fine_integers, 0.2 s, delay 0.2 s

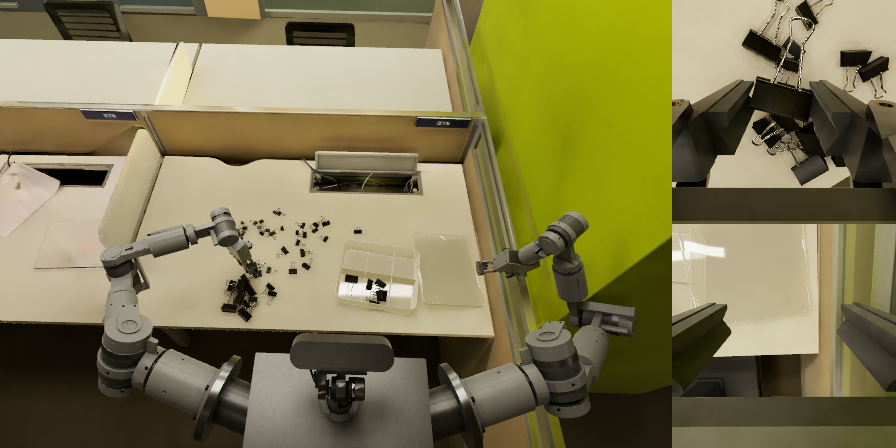R 402 -478 272, 24 3 -97, -4 -100 -4, 74. L 481 349 95, 2 -4 -100, -67 -75 1, 40. Camera -178 8 1437, 54 1 -84, 4 -100 1
40167,-47752,27199,-30798,664,-3713,7420,48147,34950,9536,29120,-11084,536,4027

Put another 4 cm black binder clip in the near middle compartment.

40165,-47750,27198,-30793,644,-3700,7420,46976,23165,10751,26978,-15179,1368,2940
